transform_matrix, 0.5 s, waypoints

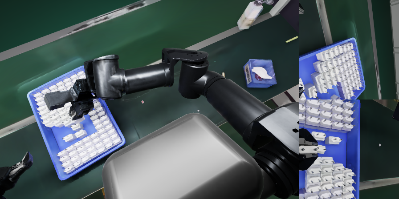R 400 212 177, -5 64 -77, 100 9 1, 14. L 345 433 220, 76 -23 -61, -28 -96 1, 107. Camera 129 8 841, 28 -14 -95, -46 -89 0
right matrix: -0.070 0.996 -0.051 0.400 0.762 0.086 0.641 0.212 0.643 0.006 -0.765 0.177; gripper: 0.014
left matrix: 0.591 -0.280 0.757 0.345 -0.160 -0.960 -0.230 0.433 0.791 0.015 -0.612 0.220; gripper: 0.107

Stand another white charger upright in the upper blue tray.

right matrix: -0.060 0.997 -0.046 0.397 0.765 0.075 0.640 0.212 0.642 0.003 -0.767 0.107; gripper: 0.000
left matrix: 0.591 -0.280 0.757 0.345 -0.160 -0.960 -0.231 0.432 0.791 0.015 -0.612 0.220
